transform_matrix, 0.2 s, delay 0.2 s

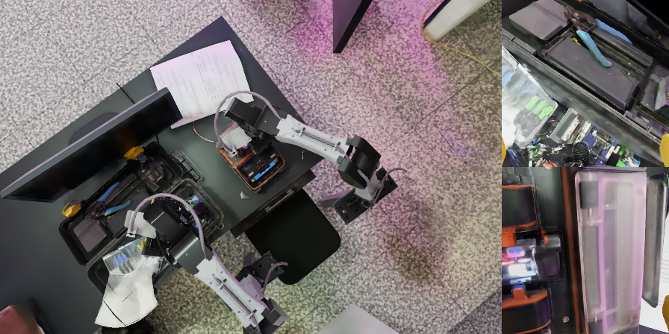R 383 -32 115, 22 17 -96, 97 2 22, 94. L 305 335 259, 47 43 -77, 67 -74 -1, 93. Camera 168 108 1429, 9 -7 -99, -59 -81 0
right matrix: -0.061 0.974 0.216 0.383 0.985 0.024 0.168 -0.032 0.159 0.223 -0.962 0.115; gripper: 0.094
left matrix: 0.576 0.671 0.467 0.305 0.517 -0.742 0.427 0.335 0.633 -0.005 -0.774 0.259; gripper: 0.093

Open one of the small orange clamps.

right matrix: -0.058 0.967 0.246 0.396 0.985 0.017 0.169 -0.032 0.159 0.253 -0.954 0.132
left matrix: 0.576 0.671 0.468 0.305 0.517 -0.742 0.427 0.334 0.634 -0.004 -0.774 0.260; gripper: 0.094
